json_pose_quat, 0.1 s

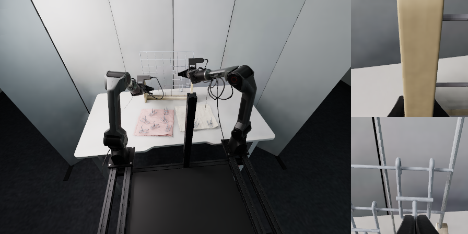R 463 -118 254, 92 -4 -39, -5 -100 1, 2. L 527 199 110, 86 -12 -49, -12 -99 2, 11. Camera -487 81 780, 71 -8 -70, -11 -99 0
{"right": {"position": [0.463, -0.118, 0.254], "rotation": [0.015, 0.834, -0.017, 0.551], "gripper": 0.002}, "left": {"position": [0.527, 0.199, 0.110], "rotation": [0.038, 0.862, -0.050, 0.502], "gripper": 0.011}}

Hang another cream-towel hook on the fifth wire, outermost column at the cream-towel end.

{"right": {"position": [0.462, -0.119, 0.251], "rotation": [0.015, 0.835, -0.020, 0.549], "gripper": 0.000}, "left": {"position": [0.526, 0.197, 0.109], "rotation": [0.037, 0.862, -0.055, 0.502], "gripper": 0.000}}
